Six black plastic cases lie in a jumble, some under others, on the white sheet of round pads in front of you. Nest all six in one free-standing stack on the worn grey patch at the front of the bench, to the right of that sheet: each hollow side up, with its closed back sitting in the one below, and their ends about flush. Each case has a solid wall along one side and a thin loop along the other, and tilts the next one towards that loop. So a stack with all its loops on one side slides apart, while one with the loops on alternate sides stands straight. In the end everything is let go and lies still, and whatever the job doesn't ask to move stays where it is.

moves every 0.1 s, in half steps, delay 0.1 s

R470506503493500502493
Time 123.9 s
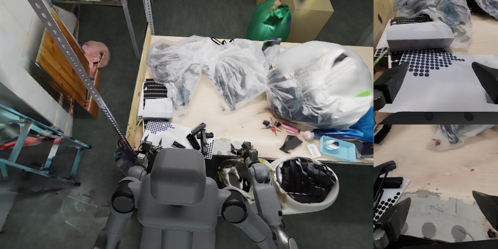C562 R591806378487559579598498518089e612760228 L457808390524530592597502474088e415781232

R442514507486500505493
R448502509492498504486e534488538
R447500511493498502486e552470548
R438514506486498502486
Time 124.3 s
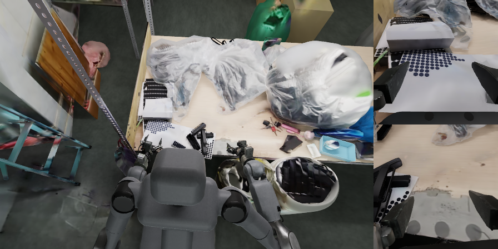C562 R584808379486564575599502517077e616760234 L457808390524530592597502474088e415781232

R425514507485496504486
R426508513485498504486e556470593
R424510511485498504486e550474601
R431508513489496502486
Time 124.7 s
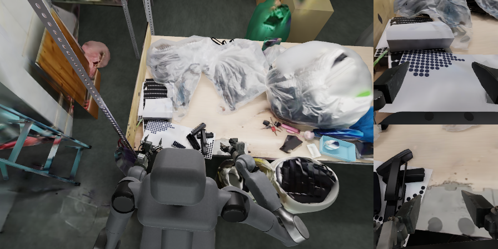C562 R570812380484572567599508515059e626756249 L457808390524530592597502474088e415781232

R429508512488496503486
R429508512486498505486e513506594
R442506514489498502486e507504585
R461502513494498501491
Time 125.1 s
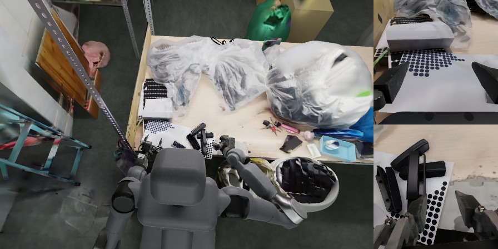C562 R557815381481579559598512515041e629757266 L457808390524530592597502474088e415781232

R466502509495498504495
R469506505493500502500e498506540
R475504507494500501500e499500542
R480502507
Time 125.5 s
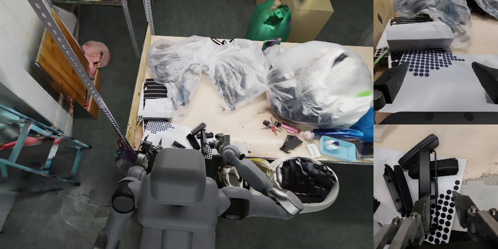C562 R550816382480581555598514515034e628760275 L457808390524530592597502474088e415781232

R484502508497500500500
R483502503e505488531
R485502504496500502500e511476533
R489502504
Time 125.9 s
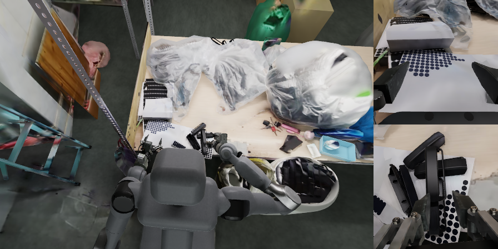C562 R546817383479582553598516514034e628760280 L457808390524530592597502474088e415781232

R492502507
R493500502e504488515
Re508484513
hold
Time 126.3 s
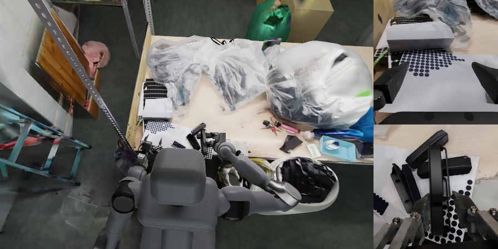C562 R545817383479583552598516514034e628758284 L457808390524530592597502474088e415781232

hold
hold
hold
R491512513494504501500
R484522525490506500500
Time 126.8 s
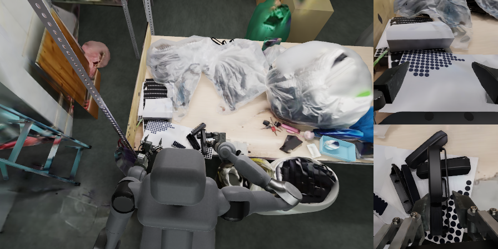C562 R545817384479583551598516513034e628757285 L457808390524530592597502474088e415781232

R479522529493506500500e481514553
R484518525496504499500e493494550
R494510515
R497510510
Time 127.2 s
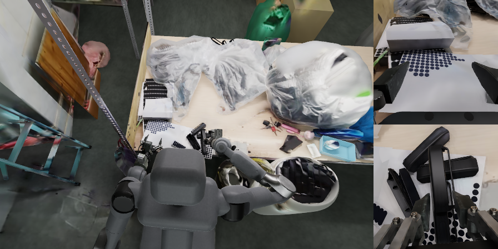C562 R541821388481586548598516509034e625760293 L457808390524530592597502474088e415781232

R497512508e506480519
R497514508e509474522
R501514508
R501514508
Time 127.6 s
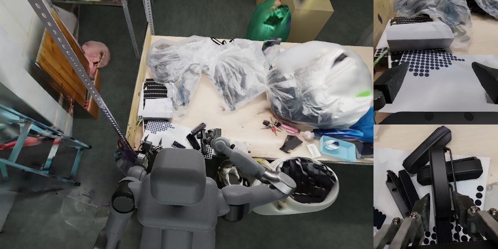C562 R541824389481586548598517509034e626758297 L457808390524530592597502474088e415781232

R498514509
R498510506e506478519
R498506503500500500493e507476518
R505500504498500499493
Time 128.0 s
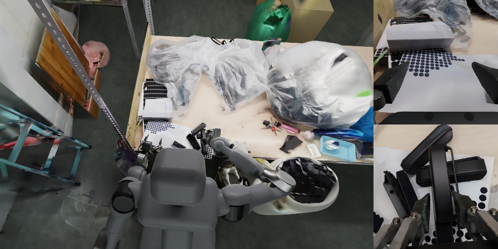C562 R540826391481586548598517509033e626757298 L457808390524530592597502474088e415781232

R502500501500500500486
R502500501501500498486
R503502500500500500486
R500502497500500500486
